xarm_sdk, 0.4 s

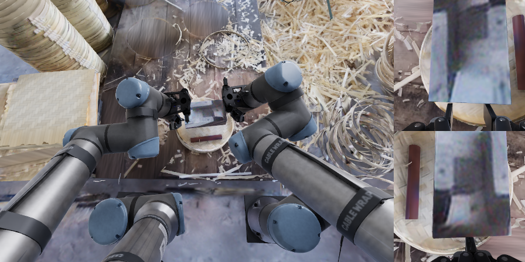R 396 -106 114, 17 31 -94, 97 13 22, 0. L 375 84 113, 25 -26 -93, -97 -13 -22, 40. Camera 69 -12 769, 34 4 -94, 3 -100 -4
right.set_servo_cartesian([395.9, -105.8, 113.7, 166.9, -16.1, 101.6])
right.set_gripper_position(0)
left.set_servo_cartesian([375.5, 84.4, 112.8, -166.5, -16.3, -86.0])
left.set_gripper_position(389)

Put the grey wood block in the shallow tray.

right.set_servo_cartesian([396.5, -104.9, 89.0, 166.6, -16.3, 101.8])
right.set_gripper_position(1)
left.set_servo_cartesian([374.3, 82.6, 86.2, -166.6, -16.6, -86.0])
left.set_gripper_position(392)
